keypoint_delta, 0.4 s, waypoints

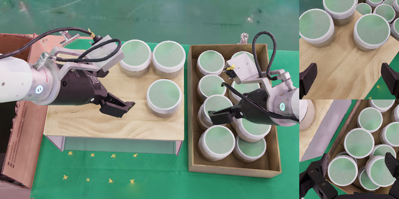R 192 746 297, -20 91 36, 88 1 47, 96. L -68 677 311, 45 83 34, 61 -1 -79, 96. Camera 969, 0 92 39, 100 0 0

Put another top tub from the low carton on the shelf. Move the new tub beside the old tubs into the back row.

R593566489508504505517503486 L574538499507492493523490505
